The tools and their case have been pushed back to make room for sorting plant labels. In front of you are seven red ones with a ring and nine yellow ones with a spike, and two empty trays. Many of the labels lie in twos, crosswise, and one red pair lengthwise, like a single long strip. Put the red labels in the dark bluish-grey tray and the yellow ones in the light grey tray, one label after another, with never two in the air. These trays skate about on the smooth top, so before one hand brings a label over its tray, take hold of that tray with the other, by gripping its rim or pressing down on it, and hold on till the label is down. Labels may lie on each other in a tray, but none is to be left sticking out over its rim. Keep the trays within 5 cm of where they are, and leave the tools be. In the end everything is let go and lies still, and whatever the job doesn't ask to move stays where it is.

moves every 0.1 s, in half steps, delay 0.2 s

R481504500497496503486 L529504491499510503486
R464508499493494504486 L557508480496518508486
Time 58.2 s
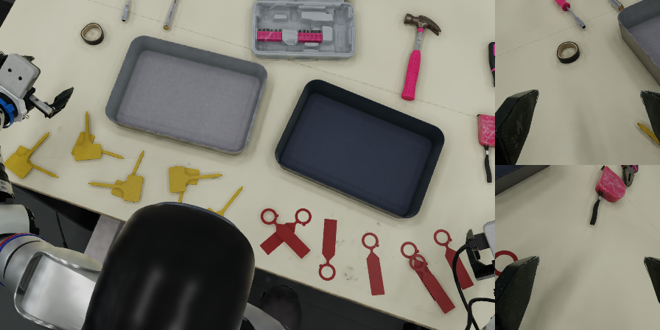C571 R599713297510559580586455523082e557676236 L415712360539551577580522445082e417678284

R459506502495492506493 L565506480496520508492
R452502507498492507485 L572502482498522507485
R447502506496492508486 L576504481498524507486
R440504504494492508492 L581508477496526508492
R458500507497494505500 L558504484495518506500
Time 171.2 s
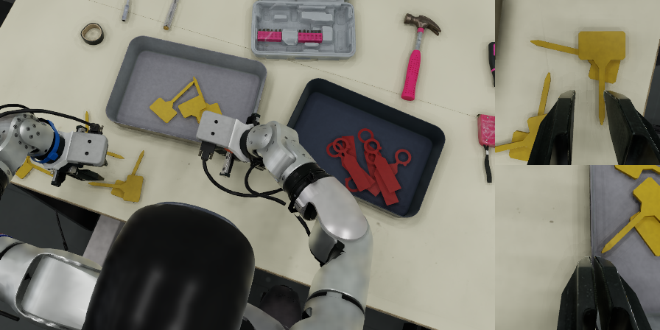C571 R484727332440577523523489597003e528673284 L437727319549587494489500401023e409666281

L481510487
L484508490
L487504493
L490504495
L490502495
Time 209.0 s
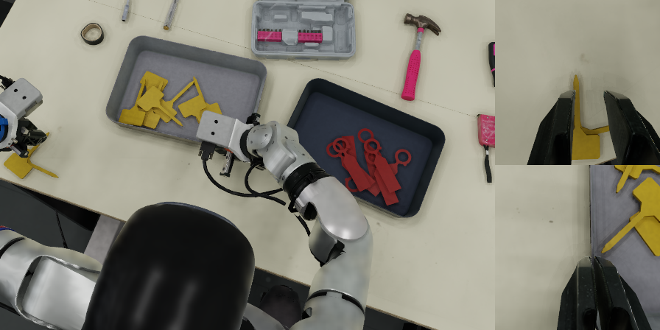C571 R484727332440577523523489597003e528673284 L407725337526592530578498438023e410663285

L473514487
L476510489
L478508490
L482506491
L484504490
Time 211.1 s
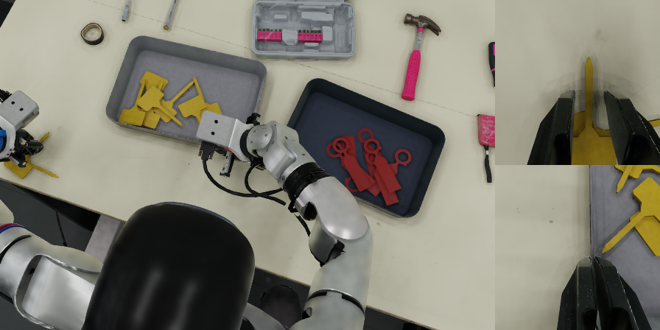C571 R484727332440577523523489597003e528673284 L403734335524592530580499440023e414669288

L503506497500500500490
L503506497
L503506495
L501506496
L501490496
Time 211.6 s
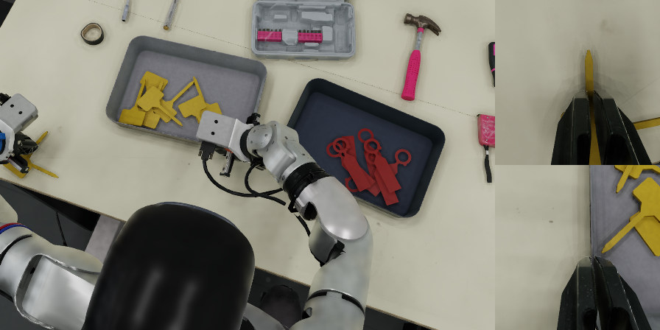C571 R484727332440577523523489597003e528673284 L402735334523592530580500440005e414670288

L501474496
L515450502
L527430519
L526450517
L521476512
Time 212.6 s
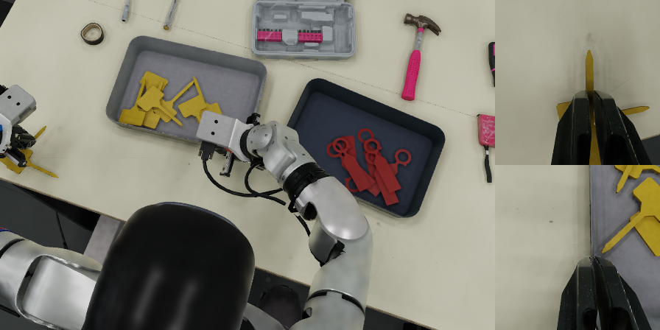C571 R484727332440577523523489597003e528673284 L404727334523593528580499440005e410663284

L499496504
L501496504
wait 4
L522490516
L546480534501500497496
L548482533
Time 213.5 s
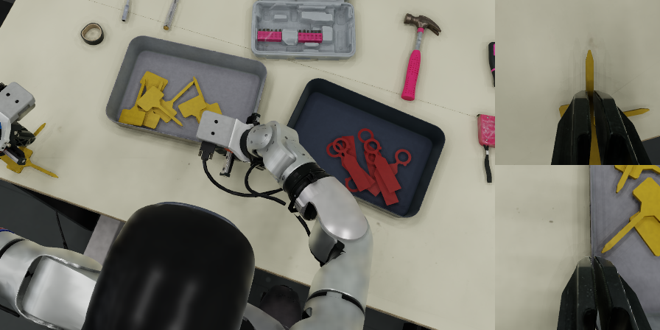C571 R484727332440577523523489597003e528673284 L405725335523593530580499440004e410663285

L551488528499500498496
L559492530
L569490535501500497496
L544496520
L543498518
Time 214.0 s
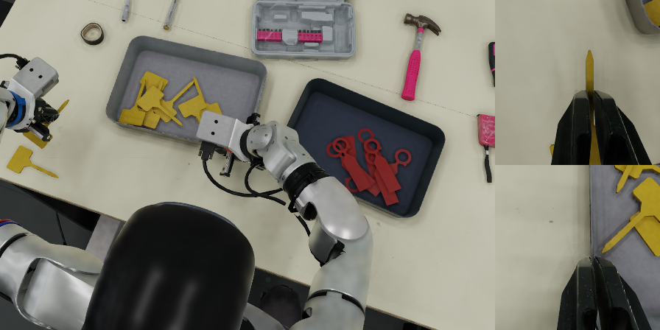C571 R484727332440577523523489597003e528673284 L417720345526591533580499441004e412662289

L558496526500502500496
L573494532502502499496
L545500517
L549502516500502500496
L562500523502502499496
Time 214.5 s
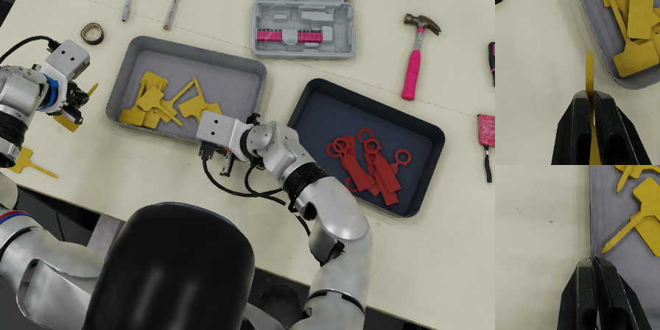C571 R484727332440577523523489597003e528673284 L429718351527590534581498441004e417664294

L580500530504502499496
L550500518
L550504514
L562508517503502501496
L580508521504502499496
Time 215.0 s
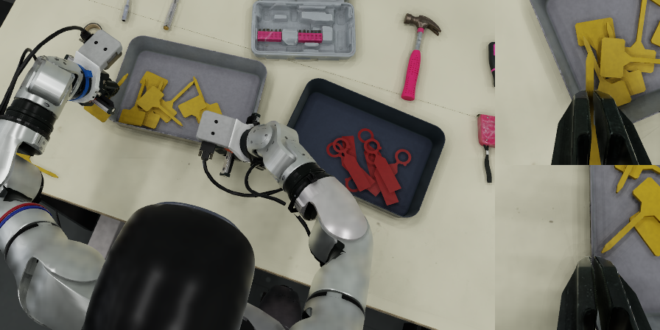C571 R484727332440577523523489597003e528673284 L442717355528589536581498441004e423666299

L576518516506502498496
L573522513
L566520511506502498496
L545510509
L533512506506502500496
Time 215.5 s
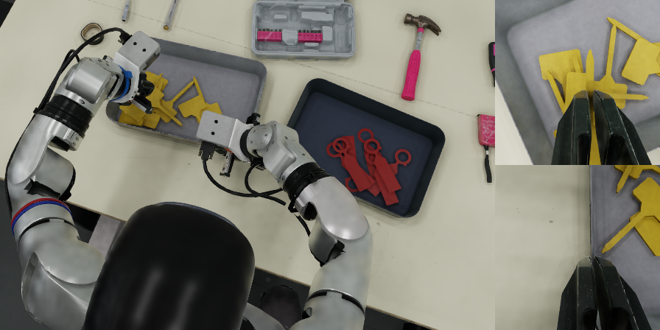C571 R484727332440577523523489597003e528673284 L457722358530588536580497441004e431671303

L532516503506502500496
L534520500506504498496
L527518500
L525514501
L523512501
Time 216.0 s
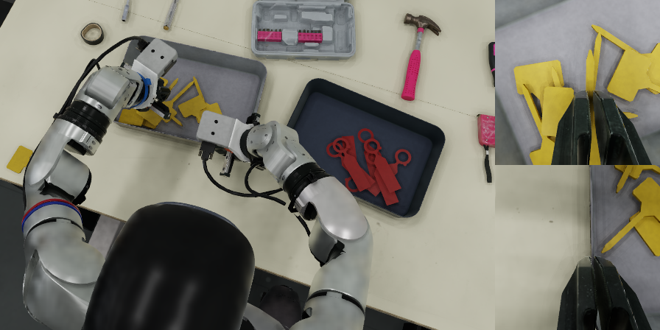C571 R484727332440577523523489597003e528673284 L462726358530588538581498441004e435674303

L523512499
L523512499
L523512499
L520508498
L516504499503504501514
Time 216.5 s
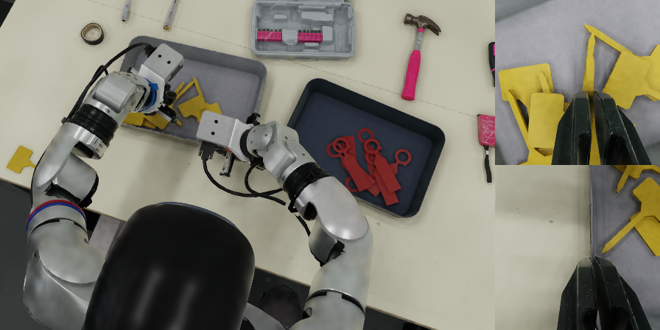C571 R484727332440577523523489597003e528673284 L465729357530587539581498442004e437675303

L516500499503504501514
L517498501502506499510
L516498499502506499500
L516498499
L513496502
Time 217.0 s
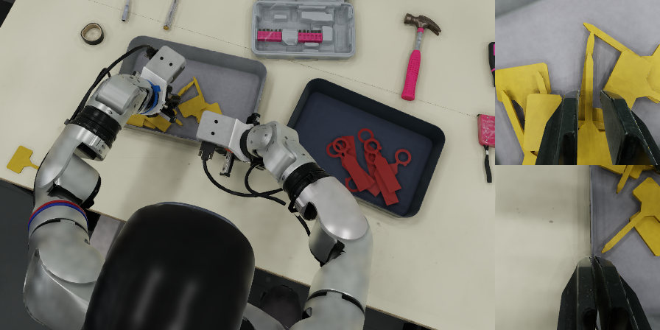C571 R484727332440577523523489597003e528673284 L465731357530587539581498442017e438676302

L507496502
L505496503
L504498501
hold
hold
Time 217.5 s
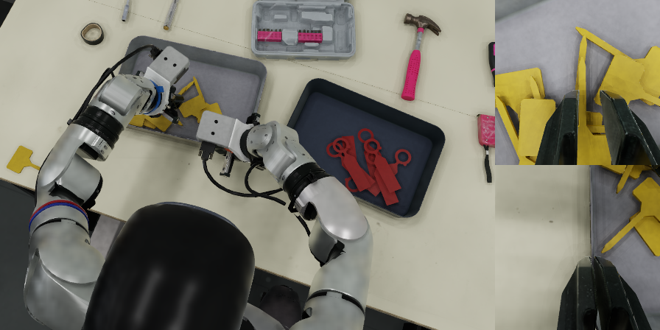C571 R484727332440577523523489597003e528673284 L467730357530587539580499440017e438676302

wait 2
L481480491
L461458483500498500500
L443456472499494498500
L439462466499494496500
L444470469499494496500
L442474470499494496514
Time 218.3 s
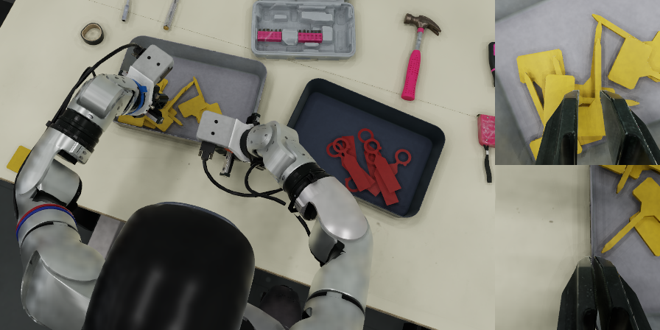C571 R484727332440577523523489597003e528673284 L459725354528587540581501441017e430675299

L436480468499492496514
L429484467499492498508
L430486469501494496516
L431486473503494495515
L429488474503492497508
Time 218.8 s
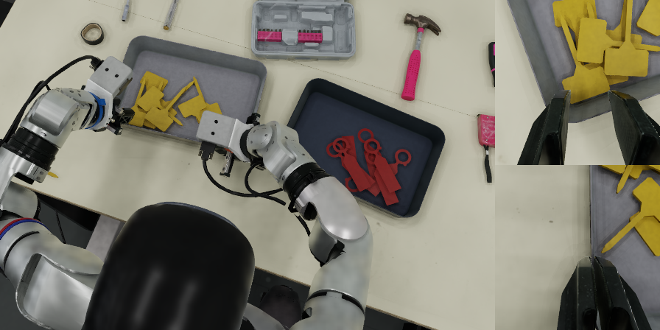C571 R484727332440577523523489597003e528673284 L443722346526588540584500445034e418673291

L429490474503492497500
L425492475503492497500
L423492476503492497500
L448490489503494497500
L446492487504492499500
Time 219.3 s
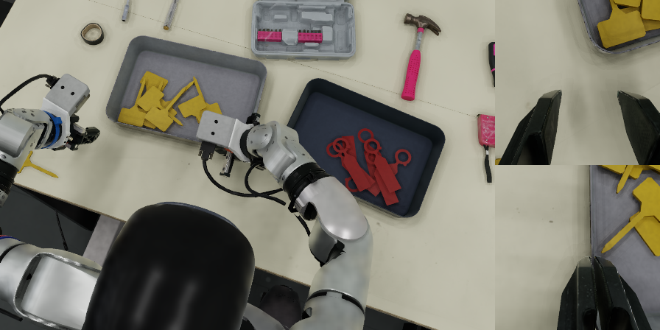C571 R484727332440577523523489597003e528673284 L427722338525588540586499449045e410668281

L433498481502492499500
L416502472503490501500
L415502476504490501500
L413506475505490503500
L418506477503492503500
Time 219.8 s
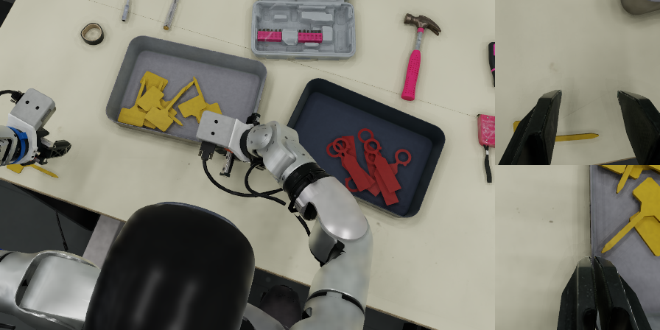C571 R484727332440577523523489597003e528673284 L415723332526588541588497452045e407665274

L438502483501494504500
L447506483501494504500
L450510480499494503500
L450510480499492503500
L454510479499492503500
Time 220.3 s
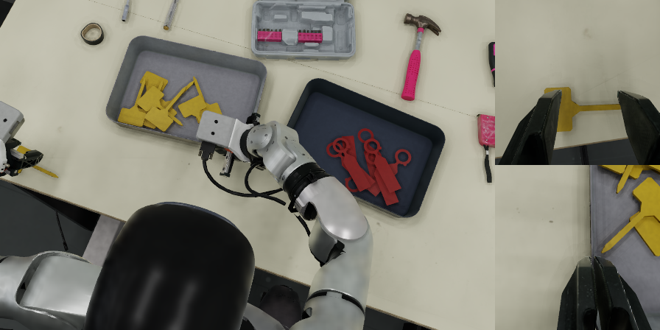C571 R484727332440577523523489597003e528673284 L404725329524587544589498455045e406665271

L462510480499494503500
L465508482497496505500
L467508483497496503500
L470508484497496503500
L469508482497494503500
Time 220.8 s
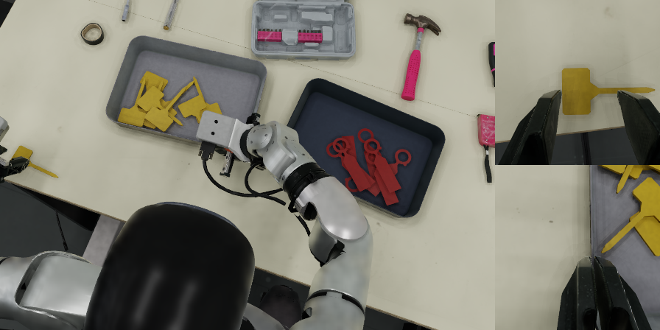C571 R484727332440577523523489597003e528673284 L398727327523586545590498457045e406666271

L471506482497494503500
L476504484497496503500
L481502487
L484502488
L484502490
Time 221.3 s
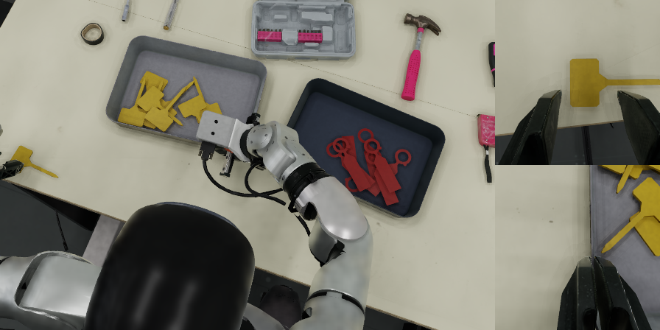C571 R484727332440577523523489597003e528673284 L395728326523586545590498457045e406667271

L484500490
L486502488
L489500491
L491498497
L494496500
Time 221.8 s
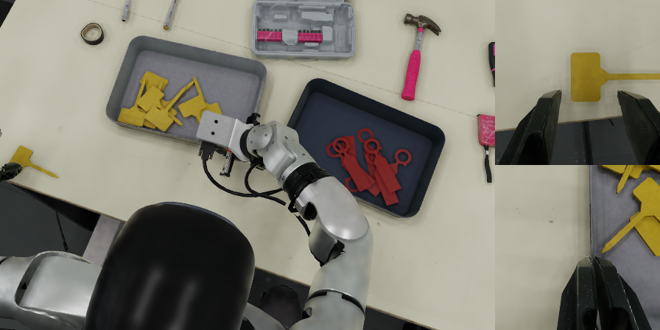C571 R484727332440577523523489597003e528673284 L394729325522587544590498457045e406667271

L496498499
hold
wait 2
L500522500
L502546499
L501548497
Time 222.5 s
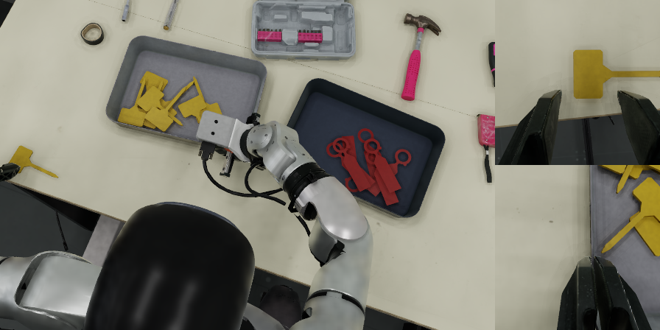C571 R484727332440577523523489597003e528673284 L394729324521587544591499458045e406667271

L501540491
L500522492498502501460
L505512494498502501460
L505508496497502499469
L508508498497502499473
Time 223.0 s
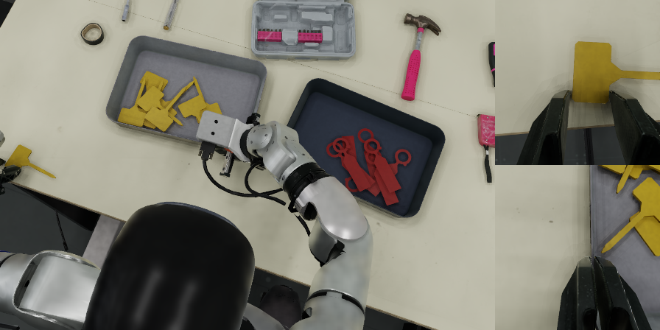C571 R484727332440577523523489597003e528673284 L393735325520587545592500460029e409672274

L505508496497502499473
L507508496497502499473
L506492494
L505474496
L516450504
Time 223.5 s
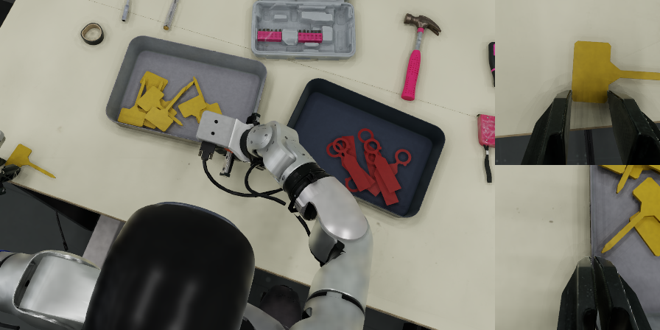C571 R484727332440577523523489597003e528673284 L393735325520587545591500459028e409671274

L521430521
L522446525507500496490
L517470522507500496490
L507488515506498498490
L501490510
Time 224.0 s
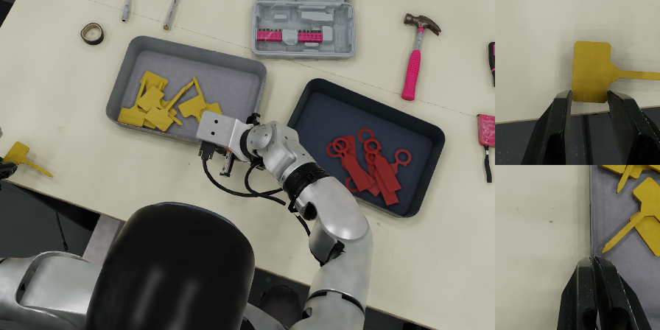C571 R484727332440577523523489597003e528673284 L395727323520589541591499458028e406665270

L499490509
L499490509
L500492506
L499496504
hold
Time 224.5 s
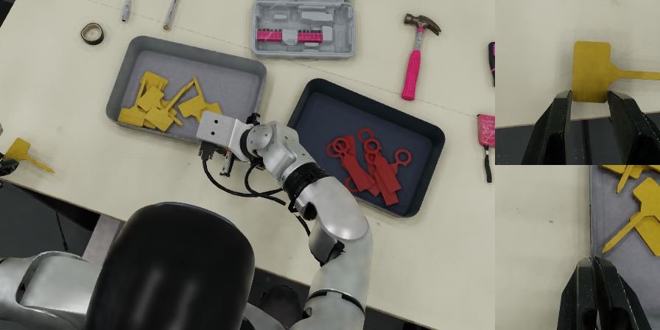C571 R484727332440577523523489597003e528673284 L396726325521588543591499459028e405665270

hold
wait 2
L526492515500504500490
L553484528
L551486524
L555488523499504498490
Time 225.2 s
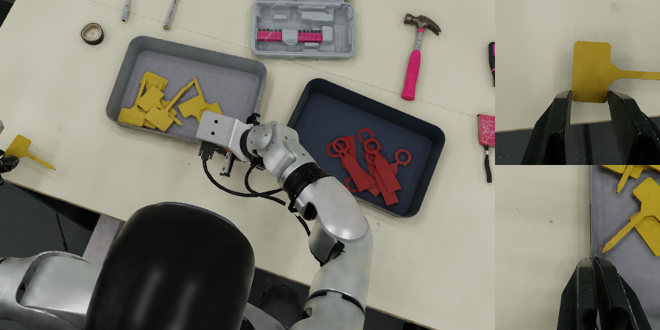C571 R484727332440577523523489597003e528673284 L397725327520588544591500458028e405664271

L559486530500506500490
L569486533500506500490
L570492529497506499490
L572494528496506499490
L569496527496506499490
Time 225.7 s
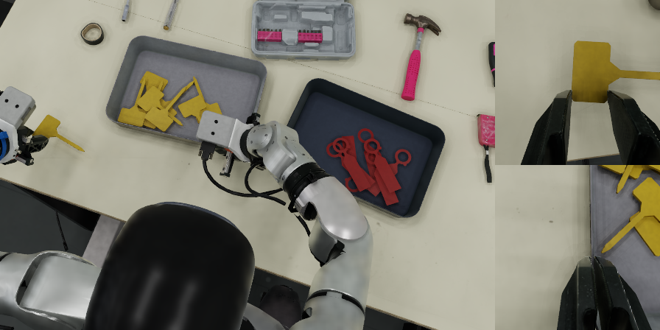C571 R484727332440577523523489597003e528673284 L411721335522587544589500455028e406664275

L570502524496504499490
L572506524496504499490
L570504524496506499490
L569506527496506501490
L570508529497506503490
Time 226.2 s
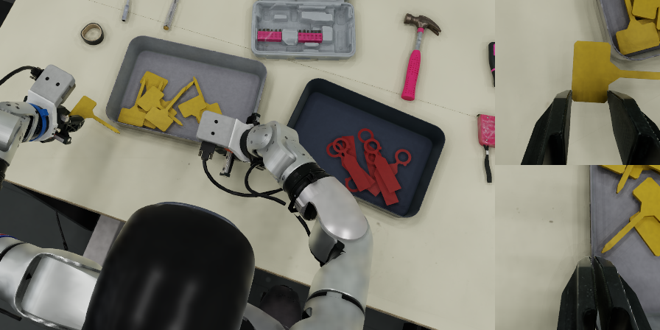C571 R484727332440577523523489597003e528673284 L425719342524587544588500452028e410667282

L567510527497506503490
L563512529497506505490
L566514532497506503490
L561514529499506503490
L557522528499506504490
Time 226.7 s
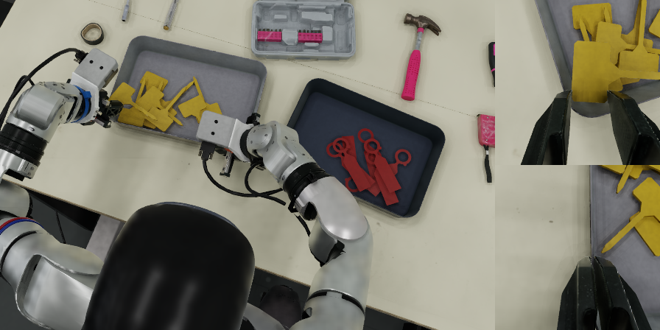C571 R484727332440577523523489597003e528673284 L442719350528587541585498448028e419671293

L554526527499506504490
L553524530501508504490
L534514521503506503490
L526518515503506501490
L527518513
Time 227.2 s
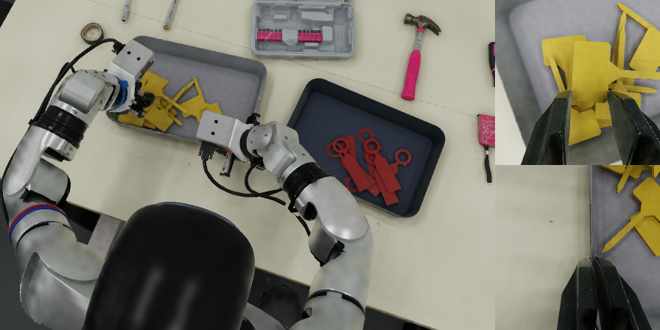C571 R484727332440577523523489597003e528673284 L454724356528588539584498445028e429673300

L529518514504506501490
L525512513504506501490
L523508512504506501490
L523506512504506501490
L524508511503506501490
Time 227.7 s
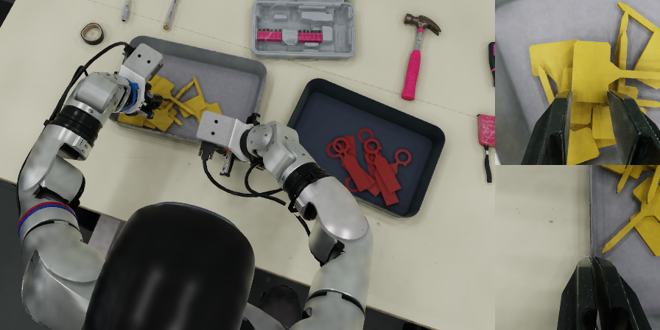C571 R484727332440577523523489597003e528673284 L456730357527588539584498445028e433674301

L524506511503506501490
L524506509504506501490
L521500506504506501514
L518498503503506501513
L517498501500506500511
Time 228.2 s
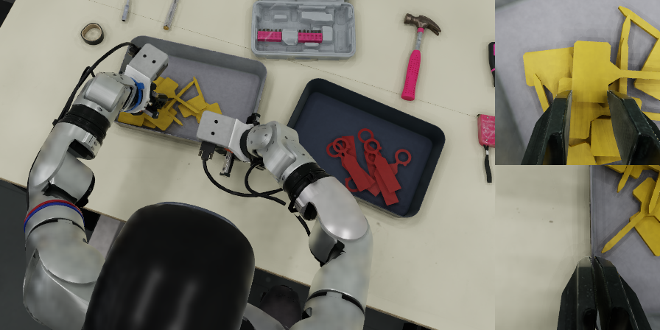C571 R484727332440577523523489597003e528673284 L458732359528588539584498445028e436675303

L515498502
L515498502
L515498502503506501500
L515498500
L513498500
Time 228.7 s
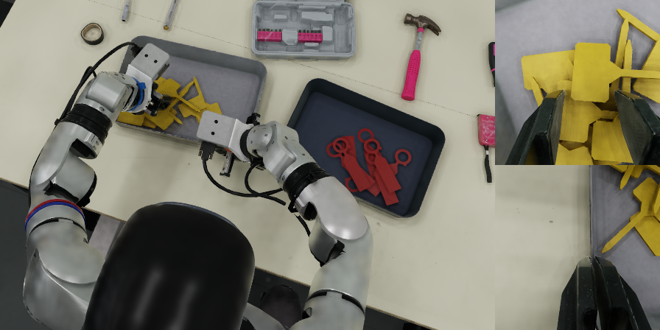C571 R484727332440577523523489597003e528673284 L458732359528588539583499444040e437675303

L506498500
hold
hold
hold
hold
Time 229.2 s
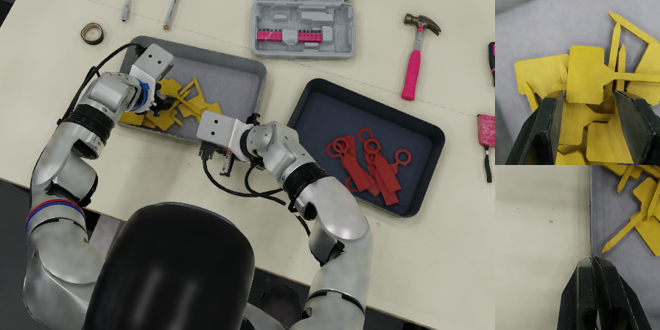C571 R484727332440577523523489597003e528673284 L460732359528588539582499443040e437675303

R500500500500500500527
R500500500500500500527
R498500501500500500518
hold
hold
hold
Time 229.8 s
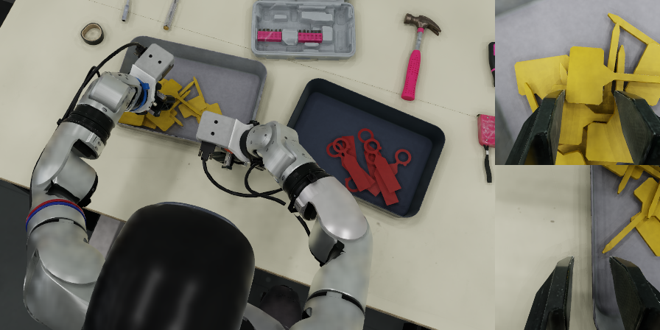C571 R483727332440577522523490597028e529673284 L460732359529587539582499443040e437675303

hold
R516476491500504500500 L497486499
R532452482500506500500 L494474495
R521454481 L494476495
R518456476499506504500 L494480494
R537458476499514504500 L491478492501498497500
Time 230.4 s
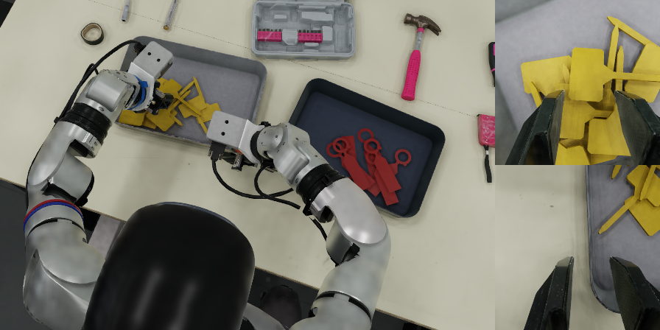C571 R489724330442578523526490596028e535671283 L459729359528588540582500442040e435674303

R547458477499518504500 L489476493
R543466470497518505515 L489476491503498497509
R550468472497518505515 L488476489503498495509
R560470471499520504508 L484474488503500495505
R561472473499520504508 L483474486
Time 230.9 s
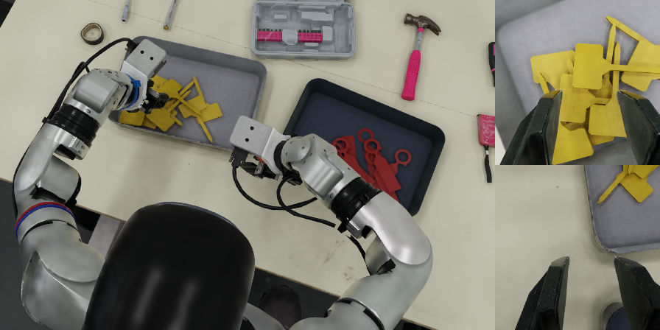C571 R500718324445579528537493593038e547667277 L457725357528587541582500443046e431674301

R561476473499520504507 L481478485
R563478474499520504500 L482480483503498497500
R565480474501520504500 L478482482
R568480475501520504500 L475482480503498495500
R566480477501520504500 L474482483505498494500
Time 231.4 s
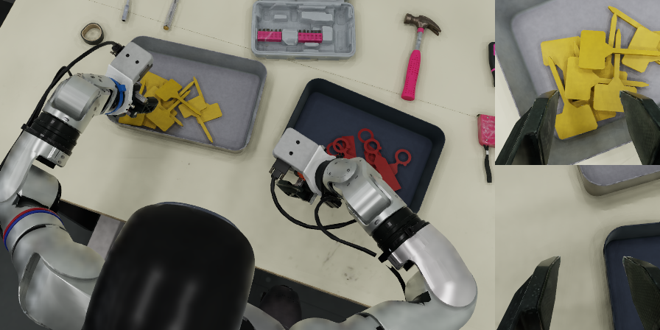C571 R516714317450580534552496585049e557664265 L453721353529586542582500442048e425673297

R540484488503512503500e512494463 L484486490
R540486488503512503500e510494464 L484486490
R556486485503514501500 L477484486
R578484480501520497500 L469484480505498496500
R549486489503514501500 L482486489505500496500
